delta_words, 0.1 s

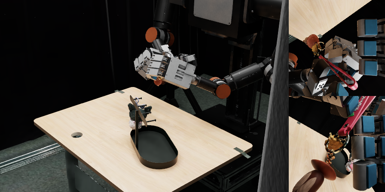R 77 700 1774, 36 47 -80, 91 0 41, 0, tips -99 -74 129, -82 -85 115, -51 -88 93, -26 -103 86. L 83 655 1754, -34 40 85, -93 1 -38, 30, tips -100 67 135, -96 111 133, -68 122 129, -39 134 121. Camera 917, 0 42 91, 100 0 0

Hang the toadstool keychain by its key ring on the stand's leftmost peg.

R right 0t500500500i500499501m500500500 L left 2 down 1 away 3 tipaway 0 open 3i500499500m500500500r500500500
